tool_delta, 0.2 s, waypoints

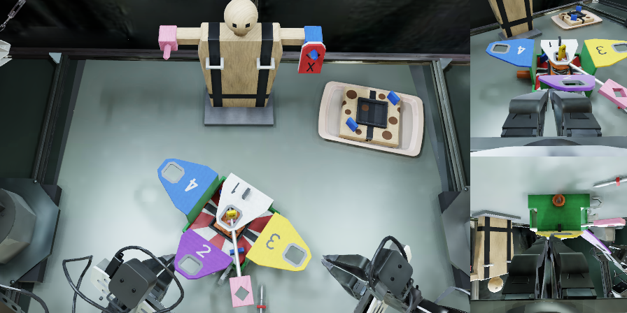R 158 703 113, -71 47 52, -59 -1 -80, 0. L -101 697 114, 51 48 71, 81 1 -59, 0. Camera 808, 0 92 40, 100 0 0

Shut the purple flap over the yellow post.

R522500511500500498500 L531501511499501501500
